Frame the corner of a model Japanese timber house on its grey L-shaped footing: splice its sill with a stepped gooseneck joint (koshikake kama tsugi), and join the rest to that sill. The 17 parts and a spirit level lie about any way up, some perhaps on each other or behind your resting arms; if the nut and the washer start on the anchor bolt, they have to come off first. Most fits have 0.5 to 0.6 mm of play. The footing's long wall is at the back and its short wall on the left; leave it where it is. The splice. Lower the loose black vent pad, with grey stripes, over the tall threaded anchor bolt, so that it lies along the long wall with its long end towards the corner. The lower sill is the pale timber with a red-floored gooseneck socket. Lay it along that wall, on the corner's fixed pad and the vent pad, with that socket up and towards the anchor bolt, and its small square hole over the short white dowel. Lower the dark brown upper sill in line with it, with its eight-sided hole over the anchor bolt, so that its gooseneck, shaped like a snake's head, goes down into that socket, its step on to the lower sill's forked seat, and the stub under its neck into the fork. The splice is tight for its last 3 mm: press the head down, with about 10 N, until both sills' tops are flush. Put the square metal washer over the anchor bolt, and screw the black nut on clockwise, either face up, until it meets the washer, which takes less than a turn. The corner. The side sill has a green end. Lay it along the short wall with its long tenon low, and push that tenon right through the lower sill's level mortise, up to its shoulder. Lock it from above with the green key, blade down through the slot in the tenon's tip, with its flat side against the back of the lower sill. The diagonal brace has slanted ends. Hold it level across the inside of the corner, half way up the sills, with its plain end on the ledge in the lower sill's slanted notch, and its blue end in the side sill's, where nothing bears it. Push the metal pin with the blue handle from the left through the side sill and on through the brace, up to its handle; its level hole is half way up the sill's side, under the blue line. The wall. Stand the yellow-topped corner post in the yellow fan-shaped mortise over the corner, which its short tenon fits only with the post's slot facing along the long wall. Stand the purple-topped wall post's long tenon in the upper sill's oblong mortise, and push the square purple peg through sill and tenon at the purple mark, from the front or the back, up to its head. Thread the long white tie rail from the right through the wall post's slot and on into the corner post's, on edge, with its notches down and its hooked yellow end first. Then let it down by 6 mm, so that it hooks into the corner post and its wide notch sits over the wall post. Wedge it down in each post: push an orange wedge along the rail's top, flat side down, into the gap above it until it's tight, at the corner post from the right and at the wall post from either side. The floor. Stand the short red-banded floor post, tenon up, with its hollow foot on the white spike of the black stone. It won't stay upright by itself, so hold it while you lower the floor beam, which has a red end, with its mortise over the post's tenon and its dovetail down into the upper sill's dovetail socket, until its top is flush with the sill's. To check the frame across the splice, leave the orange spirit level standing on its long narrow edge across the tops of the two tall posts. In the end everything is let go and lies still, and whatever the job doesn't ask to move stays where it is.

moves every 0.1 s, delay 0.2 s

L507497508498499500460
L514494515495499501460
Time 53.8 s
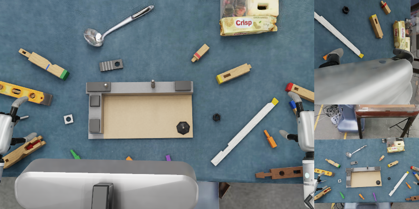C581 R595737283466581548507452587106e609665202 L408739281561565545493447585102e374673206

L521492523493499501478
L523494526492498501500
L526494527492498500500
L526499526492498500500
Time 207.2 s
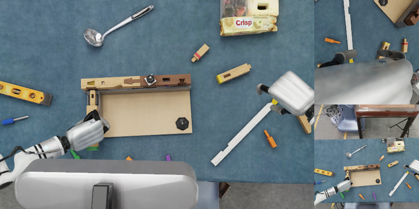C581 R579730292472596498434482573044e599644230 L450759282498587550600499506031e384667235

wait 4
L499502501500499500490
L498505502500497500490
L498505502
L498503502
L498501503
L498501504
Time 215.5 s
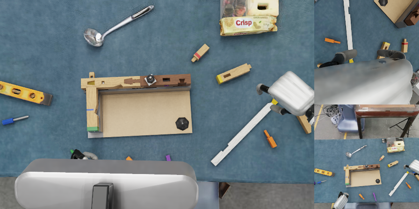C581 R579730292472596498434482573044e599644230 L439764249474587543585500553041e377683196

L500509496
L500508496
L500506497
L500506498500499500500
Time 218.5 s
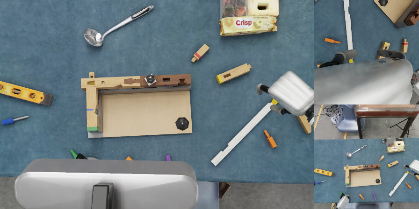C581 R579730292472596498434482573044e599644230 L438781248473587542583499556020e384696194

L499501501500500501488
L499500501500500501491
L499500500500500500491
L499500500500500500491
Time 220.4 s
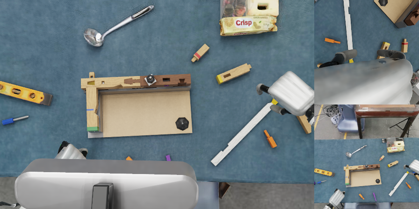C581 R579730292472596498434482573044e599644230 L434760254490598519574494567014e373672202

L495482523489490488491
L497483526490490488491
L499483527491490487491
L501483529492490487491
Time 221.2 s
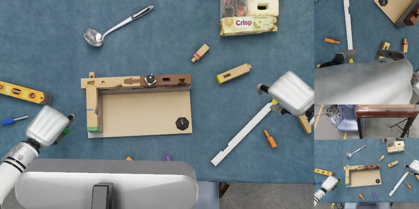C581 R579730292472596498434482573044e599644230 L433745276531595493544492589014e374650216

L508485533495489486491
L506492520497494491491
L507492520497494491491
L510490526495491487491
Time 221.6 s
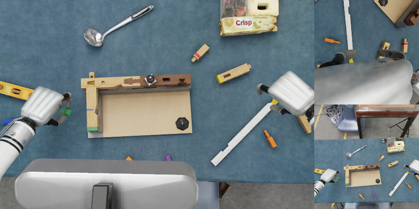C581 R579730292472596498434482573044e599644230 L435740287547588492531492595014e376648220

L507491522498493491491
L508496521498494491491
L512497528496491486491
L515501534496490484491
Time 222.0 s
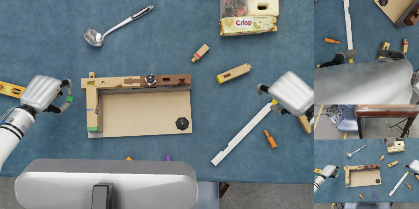C581 R579730292472596498434482573043e599644230 L438737296561579494519493598013e377651224

L515507529496491485491
L511508518497494490491
L509506516498495492491
L509506516498495491491
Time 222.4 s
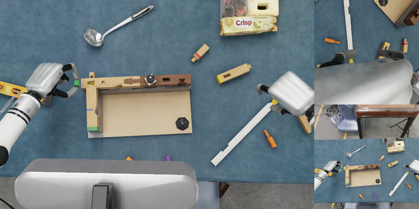C581 R579730292472596498434482573043e599644230 L443738308575566499506496600013e379659228

L508506515499495491491
L507505512499496493491
L504505509499497495491
L504503507499498496491
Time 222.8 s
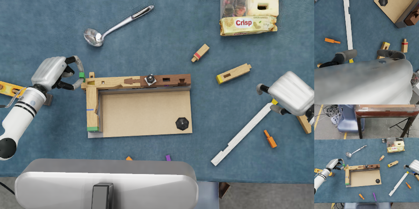C581 R579730292472596498434482573043e599644230 L445740313582557502499497600013e380666229

L504503506499498497491
L504503507499498497491
L503501505500499497491
L502501504500499498491
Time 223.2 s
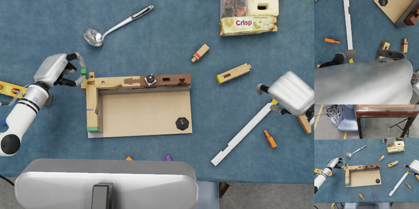C581 R579730292472596498434482573043e599644230 L447741316584553504496499600013e382669230

L502503504499498498491
L502502503499498498491
L502501502
hold
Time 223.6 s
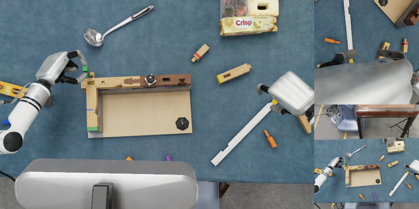C581 R579730292472596498434482573043e599644230 L448742318586551505494499600013e382671231

hold
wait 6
L500501499501500499491
L500502497502500499491
L499504497
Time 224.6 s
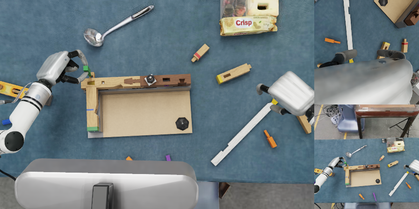C581 R579730292472596498434482573043e599644230 L448742318587550506493499600013e383672231

L500504499
L500505500
L499507500
L499506500
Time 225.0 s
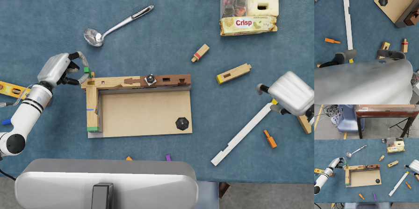C581 R579730292472596498434482573043e599644230 L448744317587550507494498600013e383675230

L500506499
L500507499
L500507499
L499506499
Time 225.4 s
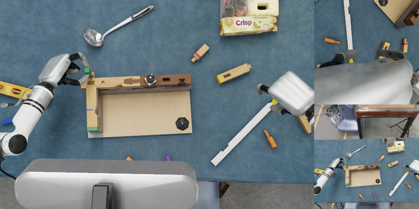C581 R579730292472596498434482573043e599644230 L448746317587549507493498600013e383677229

L500506500
L500507499
L500505499
L499505499
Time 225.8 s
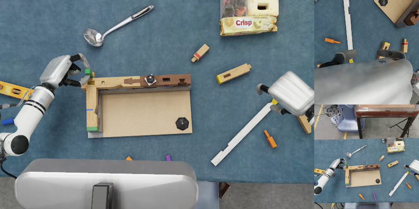C581 R579730292472596498434482573043e599644230 L448749317587549507493498600013e384680229

L499507500
L500507500
L500507499
L500507499
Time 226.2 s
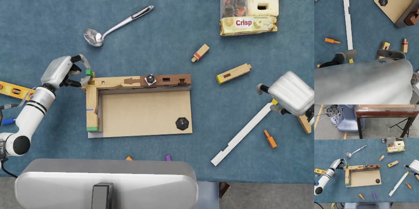C581 R579730292472596498434482573043e599644230 L448751317587549507493498600013e385682228

L500505499
L500504499
L499504499
L499504499
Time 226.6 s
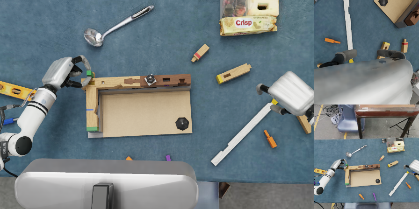C581 R579730292472596498434482573043e599644230 L448753317587549507493498600013e386683228

L500504499
L500502500
L500500500
hold
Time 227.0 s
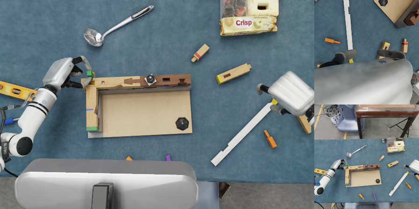C581 R579730292472596498434482573043e599644230 L448754317587549507493498600013e386684228

L500499499
hold
hold
L500500500500500500514
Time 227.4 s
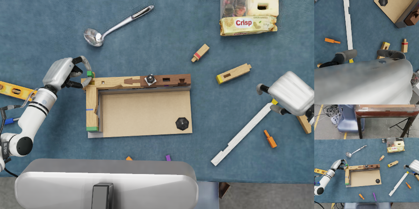C581 R579730292472596498434482573043e599644230 L448754317587549507493498600013e386684228

L500500500500500500506
hold
hold
hold
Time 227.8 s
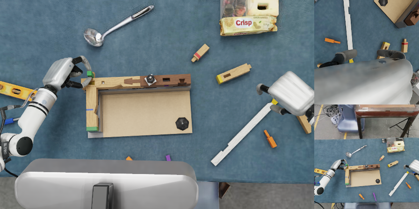C581 R579730292472596498434482573043e599644230 L448754317587549507493498600014e386684228

hold
L498499499500500500516
L497498499500500500516
L495493500500500500510
L494489501
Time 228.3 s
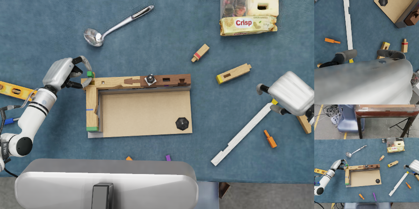C581 R579730292472596498434482573043e599644230 L448754317587549507493498600024e385683228

L489476501
L485467500
L489476501
L496493500
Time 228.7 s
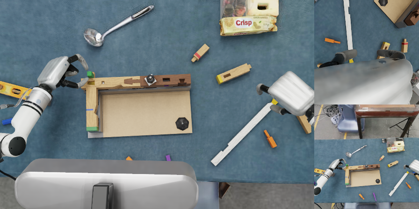C581 R579730292472596498434482573043e599644230 L445747317587549506494498600024e383679227

hold
hold
hold
hold
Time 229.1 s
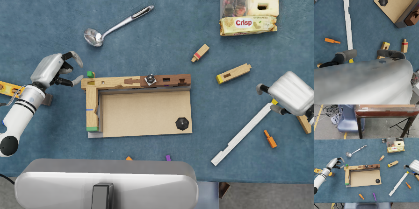C581 R579730292472596498434482573043e599644230 L444743317587549507493498600024e381674226

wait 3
R504502499500504500500 L495499498502502502500
R507503499500508499500 L490497495503504504500
R514503497499515498500 L481495491505507509500
R518502497499519498500 L475493488507509512500
R519505496498521498500 L471492485508511514500
R519505496498521498500 L471492483508512515500
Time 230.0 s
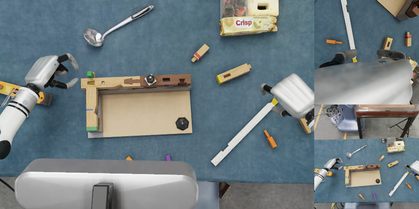C581 R583732291475597502447484583043e600641227 L437741313582557503502492600024e378671223

R518508496498521498500 L470492484509513516500
R519510496499521498500 L471491484509513515500
R517511495499521499500 L470491484509513515500
R517512495498522499500 L470491484508512515500
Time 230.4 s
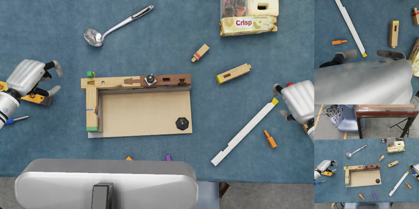C581 R590736291480598507469487594043e601638224 L427738307571570498519484597024e376661221

R515514495498521499500 L470491484508512514500
R513517495498521500500 L470491483508512514500
R513517496499521500500 L470492482508512514500
R513517496499520499500 L470491483508512514500
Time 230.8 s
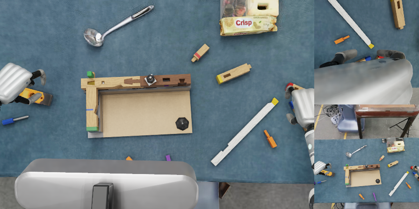C581 R598740289487599510498489599043e602640224 L416734300554584496540479589024e375652219

R513517497499520499500 L471492484508511513500
R513518497499520499500 L473492485507510513500
R513519497499520499500 L480494487505508509500
R514520497499520498500 L486495491504506506500
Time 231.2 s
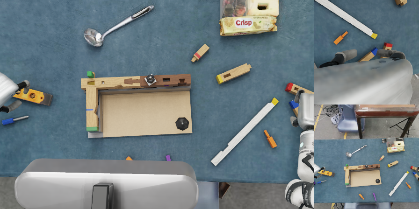C581 R606747287494599512526490596043e601648228 L404731294536593498557479579024e374647216

R515519498499520498500 L493499495502503504500
R515520498499520498500 L497500498
R515522498500520498500
R514523497500519498500
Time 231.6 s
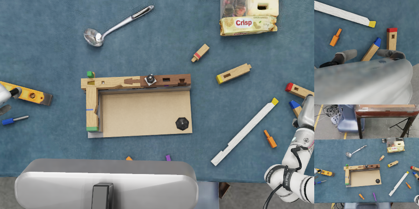C581 R613756286501599511555491583043e597659235 L399729291529596501564480574024e374645214

R508516498499512498500
R506513500499509499500
R507513500500510499500
R507513498500510499500
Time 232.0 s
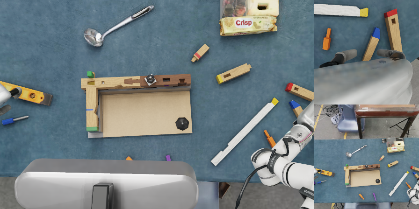C581 R618762285506599509570489570043e593668239 L399729291528596501564481574024e374645214

R505511499500507499500
R504508500500505499500
R502508499499505500500
R502507499499505500500
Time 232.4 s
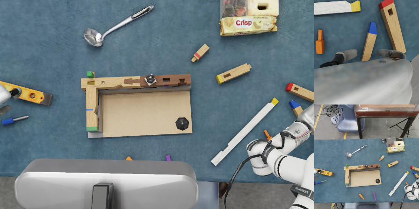C581 R621766285508599509577488563043e590672241 L399729291528596500564481574024e374645214

R501507500500504500500
R501506500500503500500
R500506499500503500500
R500505500
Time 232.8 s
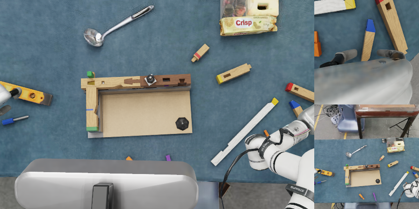C581 R623768284510599507581488557043e588675241 L399729291528596500564481574024e374645214

R499504500
R499502500
R499502499
R499502499
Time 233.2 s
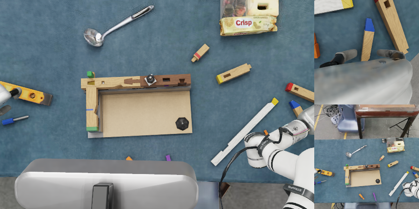C581 R623769284510599508582487556043e587677241 L399729291528596500564481574024e374645214

R498502500
R498501500
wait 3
R501509500500501500500
R502516501
R502517500
R503513500
R502511500
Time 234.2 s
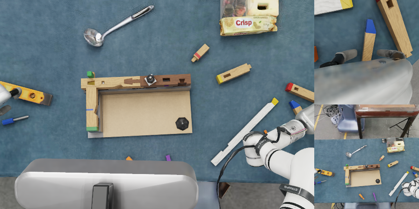C581 R623774285510599507583488555043e586680241 L399729291528596500564481574025e374645214

R502509500
R502508500
R502507501
R502506500
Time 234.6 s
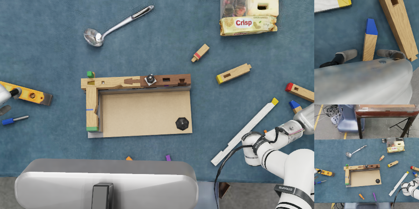C581 R623778285510599507583488555043e584684241 L399729291528596500564481574025e374645214

R502505500499500500486
R502504500499500500486
R501503500500500500487
R501501500500500499493
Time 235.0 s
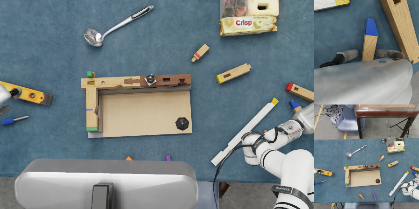C581 R624780285510599507583488555033e583685240 L399729291528596500564481574025e374645214

R501500500500500499478
R501500499500500500481
R501500499500500500482
R501500500500500500482
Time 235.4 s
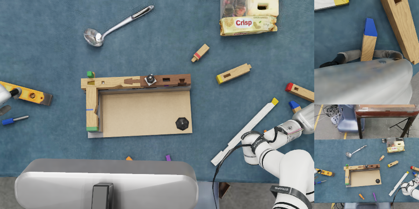C581 R624781285510599507583488555023e583686240 L399729291528596500564481574025e374645214

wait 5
R500492500
R501485500
R497472501501498499490
R492464503501496499490
R481469505501492499490
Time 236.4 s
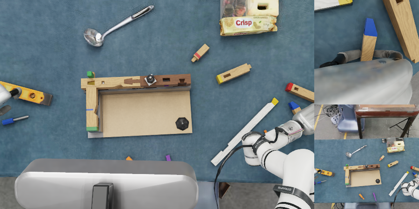C581 R623778284509599506582489556023e584683241 L399729291528596500564481574025e374645214

R473476506501490499490
R468481504500488500490
R468484504500488500490
R468487504500488499490
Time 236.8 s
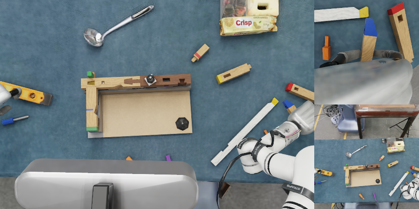C581 R613768285508599507576490565023e587675243 L399729291528596500564481574025e374645214

R466489504500487499490
R478492503501492499490
R476496502500492500490
R468499501500489501490
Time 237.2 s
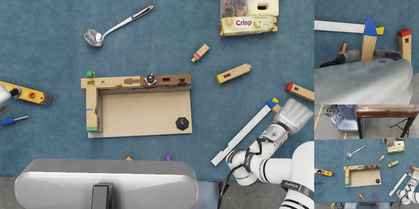C581 R601764285507599507564490576023e585673245 L399729291528596500564481574025e374645214

R460500502500486501490
R474500501500491500490
R474499502500491501490
R468499501499489501490
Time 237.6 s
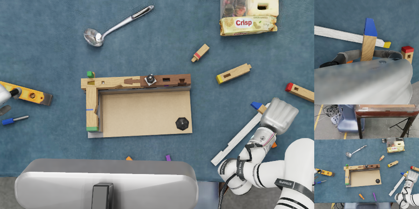C581 R589764286505600508553491584023e582674247 L399729291528596500564481574025e374645214

R460500501499487501490
R473499501500492500490
R474499501500491500490
R468498502500489501490
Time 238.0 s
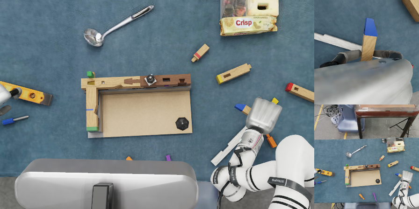C581 R578764286503600507541493591023e578675249 L399729291528596500564481574025e374645214

R460499502500487502490
R474499502500491501490
R474499501500491500490
R468499502500489500490
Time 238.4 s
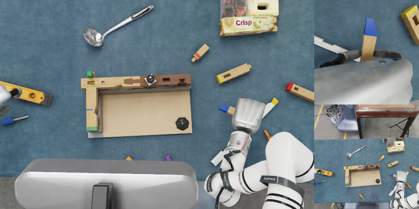C581 R566764286501600507528493596023e574676251 L399729291528596500564481574025e374645214

R460499502500487502490
R474499501500491501490
R473499501500491501490
R467499502500489501490
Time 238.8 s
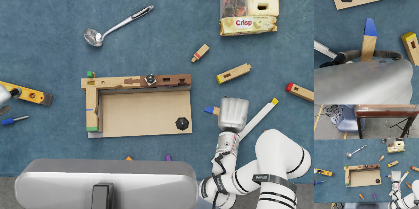C581 R554763286499600506514494599023e569676253 L399729291528596500564481574025e374645214

R459499502500486502490
R473500501500491501490
R473500501501491501490
R467499502501489501490
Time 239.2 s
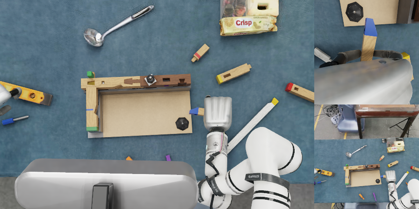C581 R542763287497600505499495600023e564676255 L399729291528596500564481574025e374645214

R461498503500486501490
R474498503500491501490
R474499503501491501490
R468499504501489501490
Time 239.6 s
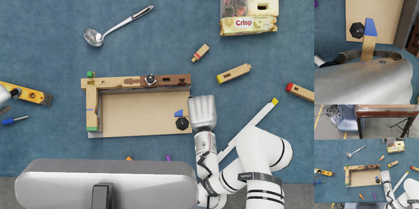C581 R530763287495600504485495599023e559675257 L399729291528596500564481574025e374645214

R460498503501487501490
R474498502501492501490
R473498502501491502490
R467499503501489501490
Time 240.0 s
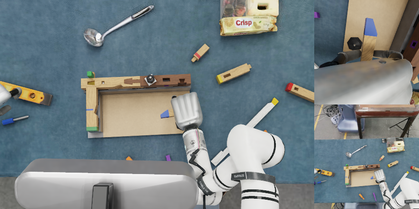C581 R519763288494600504471494595023e554674258 L399729291528596500564481574025e374645214

R460498504501486501490
R473498503500491501490
R474497505501491501490
R469495508503489500490
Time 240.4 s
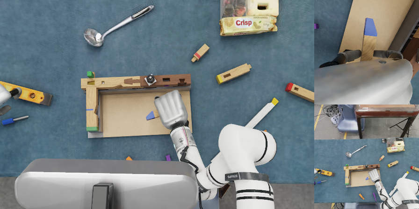C581 R507763288492600503457494590023e549672259 L399729291528596500564481574025e374645214

R463494510503487500490
R477496506502492501490
R476496507502492501490
R470496509503489500490
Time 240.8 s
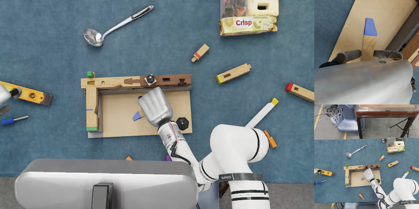C581 R496762290491600503444492583023e545669260 L399729291528596500564481574025e374645214

R462494510503486500490
R463495509503487500490
R467495508503489501490
R472496506502491501490
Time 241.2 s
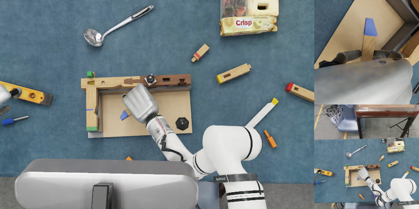C581 R482761293491600505431491571023e540667260 L399729291528596500564481574025e374645214

R477498504501492500490
R481497503501494500490
R485498502501495501490
R486498501501496501490
